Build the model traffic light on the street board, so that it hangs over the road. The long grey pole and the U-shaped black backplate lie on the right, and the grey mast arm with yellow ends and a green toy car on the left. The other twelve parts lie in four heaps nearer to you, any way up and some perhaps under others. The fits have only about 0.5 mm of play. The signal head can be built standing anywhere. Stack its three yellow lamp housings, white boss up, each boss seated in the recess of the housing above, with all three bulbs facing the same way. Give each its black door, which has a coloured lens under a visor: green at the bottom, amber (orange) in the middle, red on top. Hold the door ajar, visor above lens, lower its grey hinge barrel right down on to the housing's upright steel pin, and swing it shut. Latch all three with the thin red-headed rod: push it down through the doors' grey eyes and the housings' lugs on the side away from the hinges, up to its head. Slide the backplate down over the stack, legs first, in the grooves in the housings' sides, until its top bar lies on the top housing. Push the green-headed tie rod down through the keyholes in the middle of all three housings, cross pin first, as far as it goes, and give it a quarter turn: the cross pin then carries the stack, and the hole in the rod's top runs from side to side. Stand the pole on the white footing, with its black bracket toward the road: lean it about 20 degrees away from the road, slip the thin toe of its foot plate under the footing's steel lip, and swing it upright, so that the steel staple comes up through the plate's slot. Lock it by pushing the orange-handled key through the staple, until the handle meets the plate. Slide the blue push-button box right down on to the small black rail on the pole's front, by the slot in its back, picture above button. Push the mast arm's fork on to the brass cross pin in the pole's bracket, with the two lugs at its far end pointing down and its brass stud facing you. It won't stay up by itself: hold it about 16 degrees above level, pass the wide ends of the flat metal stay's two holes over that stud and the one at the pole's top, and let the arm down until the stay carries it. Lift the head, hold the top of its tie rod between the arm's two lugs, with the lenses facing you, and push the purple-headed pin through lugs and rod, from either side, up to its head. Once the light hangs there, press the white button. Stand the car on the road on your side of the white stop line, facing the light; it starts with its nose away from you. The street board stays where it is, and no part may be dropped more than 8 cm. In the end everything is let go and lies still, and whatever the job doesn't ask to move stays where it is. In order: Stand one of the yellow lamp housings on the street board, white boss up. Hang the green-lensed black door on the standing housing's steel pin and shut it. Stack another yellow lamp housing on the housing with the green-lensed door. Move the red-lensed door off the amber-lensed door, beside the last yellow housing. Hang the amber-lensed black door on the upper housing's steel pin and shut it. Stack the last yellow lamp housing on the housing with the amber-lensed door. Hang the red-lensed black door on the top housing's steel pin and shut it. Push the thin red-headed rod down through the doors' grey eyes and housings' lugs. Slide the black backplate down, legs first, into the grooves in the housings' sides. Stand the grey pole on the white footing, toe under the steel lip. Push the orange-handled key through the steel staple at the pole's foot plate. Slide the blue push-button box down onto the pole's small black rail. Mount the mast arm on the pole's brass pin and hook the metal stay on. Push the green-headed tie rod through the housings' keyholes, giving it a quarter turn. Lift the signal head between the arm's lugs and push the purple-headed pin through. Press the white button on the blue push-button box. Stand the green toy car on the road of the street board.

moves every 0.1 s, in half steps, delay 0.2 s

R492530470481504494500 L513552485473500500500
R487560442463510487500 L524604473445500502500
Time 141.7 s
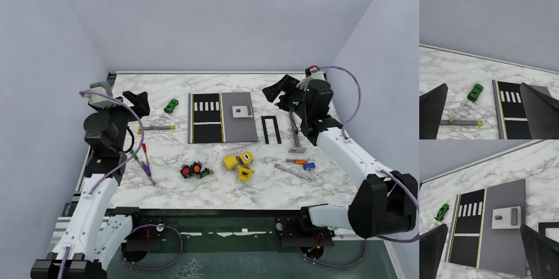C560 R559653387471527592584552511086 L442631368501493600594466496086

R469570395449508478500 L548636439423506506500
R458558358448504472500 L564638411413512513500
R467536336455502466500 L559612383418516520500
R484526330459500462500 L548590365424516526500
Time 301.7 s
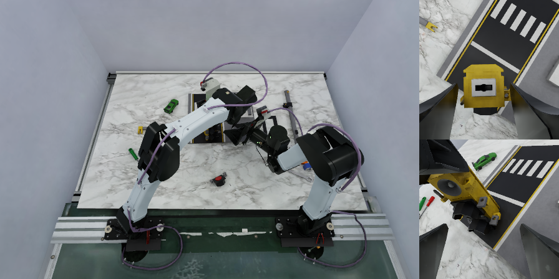C560 R528686374433503575569541560085 L501676379455563564581498559061

R573512540509530482500 L496466487503496505500
R544512523504518489500 L498464483503496505500
R524510513503510492500 L505456482
R512506505502506495500 L506460479503498505500
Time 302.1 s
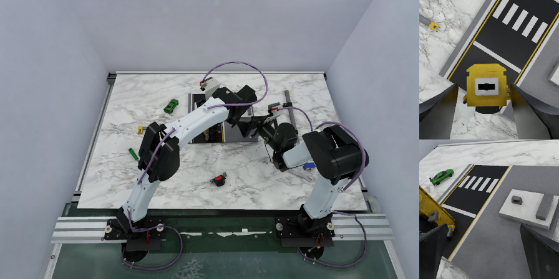C560 R540687381448504585582531549085 L500674378454563563580499560061

R508500503503504496500 L505466473500500509500
R508500503 L517464463499500503500
R508500503 L530460457499498498500
R506500504 L563464425496502478500
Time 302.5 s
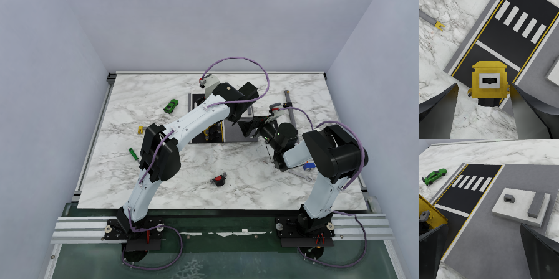C560 R540688382449504586583530548085 L501670376454563562579499561061

R505500502 L589470395492506461500
R504498500 L592498360483510455505
L586500343480512450505
L563506342479508452500
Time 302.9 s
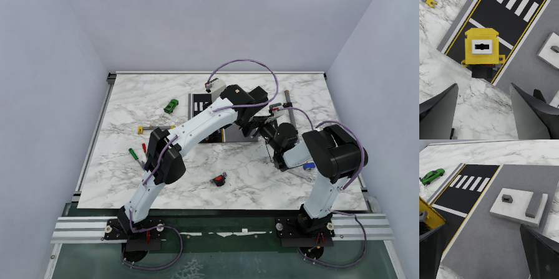C560 R541688382450504586583529547085 L512671364463572559581494559062

L551514349477506458500
L536536355475504468500
L527554358473504476500
L512562370474506484500
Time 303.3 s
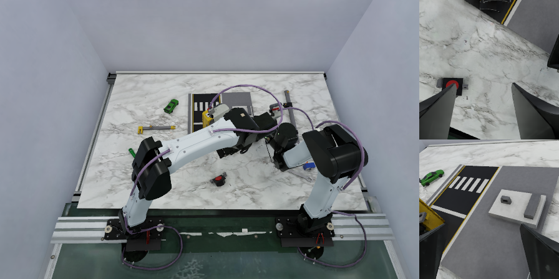C560 R541688382450504586583529547085 L518677339478585548583490555065

L504560385477506489500
L488550430487504495500
L474544470496502502500
L481520498
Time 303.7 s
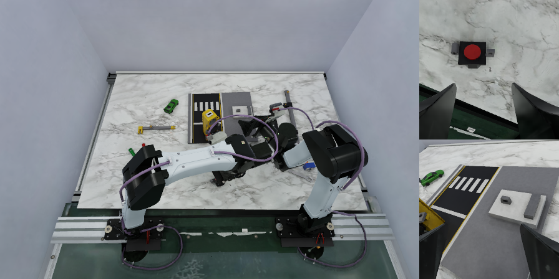C560 R541688382450504586583528547085 L516691320480592534585498553065

L495498504505502497500
L507478510508502494500
L507474510508502494500
L502474508507502497500
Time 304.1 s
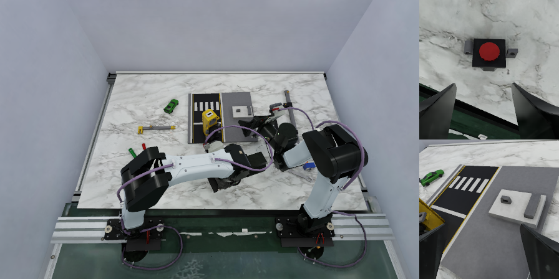C560 R541688382450504586584529547085 L513697318478592533585501553065

L501474506507502497500
L501476506506502499500
L499482507
L498490505
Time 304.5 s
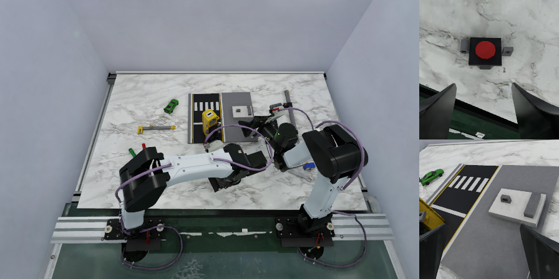C560 R541688382450504586584529547085 L514695319481592534585498553065

L498494505
L499496503
hold
hold
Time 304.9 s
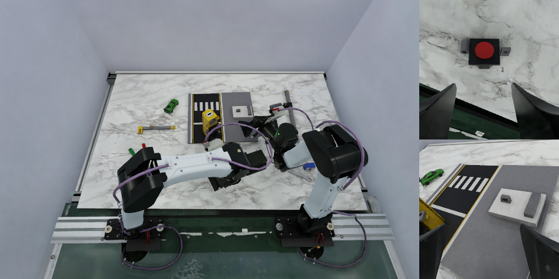C560 R541688382450504586584529547085 L514694319480591535585498553065

hold
hold
hold
L499530507497502499500
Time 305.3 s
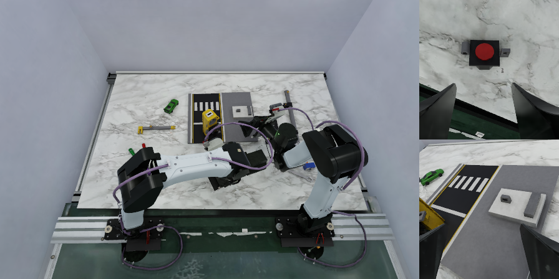C560 R541688382450504586584529547085 L513693320480591536585498553065

L495558513496504497500
L494572519496506497500
L488578521
L499556516
L504540509
L503532501
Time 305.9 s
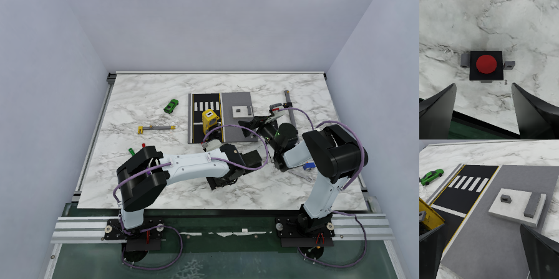C560 R541688382450504586584529547085 L512700323481591536586497551065

L499528498
L494528496
L493528495495500503500
L493526495495500503460
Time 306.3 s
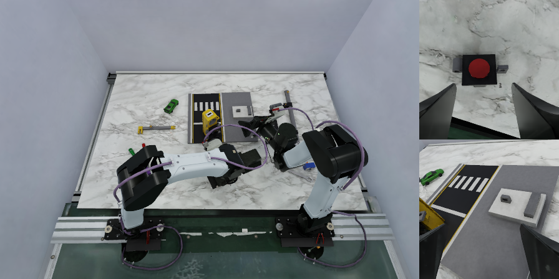C560 R541688382450504586584529547085 L513701323484591537586495550065

L496518495495498503460
L501508497497500499460
L501504497497498499460
L501504497497498499460
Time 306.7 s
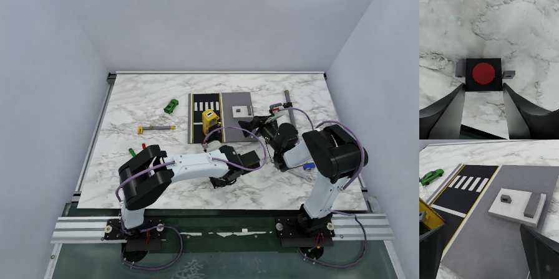C560 R541688382450504586584529547085 L512704323482591536587497550043

L501504497497498499460
L501480497
L501456497
L503430496
L503408496
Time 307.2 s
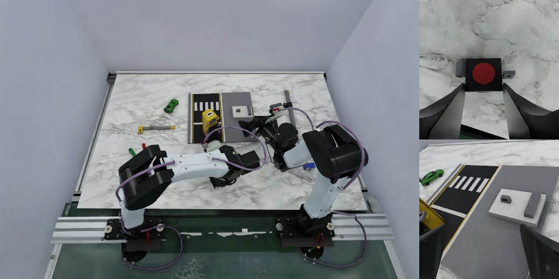C560 R541688382450504586584529547085 L512703323481592535586498550043

L503420496
L496440495
L490458494
L496462495
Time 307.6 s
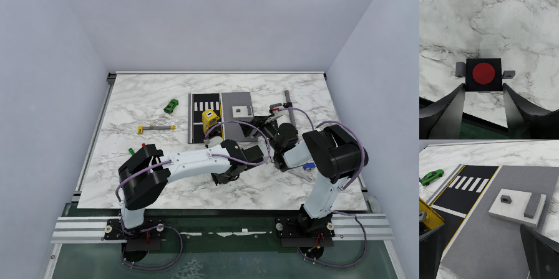C560 R541688382450504586584529547085 L513697323481592534586499550043

L501462497504500494490
L502462499504500494490
L504464500504500494490
L505472502504500494490
